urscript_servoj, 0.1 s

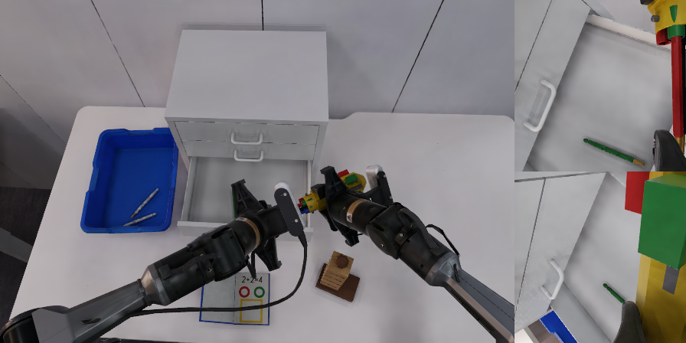R joints 35 80 -58 -6 30 99, 324 -96 269, 55 39 -74, -66 -34 -67, 44. L joints -59 85 -74 25 52 2, 267 15 320, 56 -28 -78, -81 -40 -43, 19. Camera 1 7 1014, 46 4 -89, 2 -100 -4
servoj([0.6127, 1.3895, -1.0160, -0.1028, 0.5306, 1.7235]) # right
rq_move(142) # right
servoj([-1.0250, 1.4819, -1.2968, 0.4448, 0.9043, 0.0328]) # left
rq_move(206) # left

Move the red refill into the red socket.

servoj([0.6969, 1.2810, -0.8637, -0.3250, 0.2475, 1.8461]) # right
rq_move(255) # right
servoj([-0.9201, 1.4739, -1.3684, 0.1253, 0.9129, 0.1552]) # left
rq_move(204) # left
